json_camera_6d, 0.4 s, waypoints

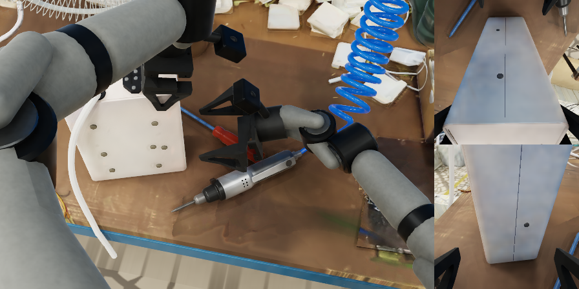R -18 -19 920, -96 14 22, -1 -86 50, 89. L -85 -92 804, -19 52 83, 12 85 -50, 80. Camera 862, 0 -50 -86
{"right": {"position": [-0.018, -0.019, 0.920], "rotation": [-0.263, -0.485, -0.834, -0.011, -0.863, 0.505], "gripper": 0.089}, "left": {"position": [-0.085, -0.092, 0.804], "rotation": [0.975, -0.008, 0.221, 0.122, 0.855, -0.505], "gripper": 0.080}}

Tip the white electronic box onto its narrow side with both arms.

{"right": {"position": [-0.019, -0.018, 0.920], "rotation": [-0.269, -0.482, -0.834, -0.011, -0.864, 0.503], "gripper": 0.090}, "left": {"position": [-0.072, -0.090, 0.798], "rotation": [0.984, 0.067, 0.164, 0.025, 0.865, -0.502], "gripper": 0.039}}
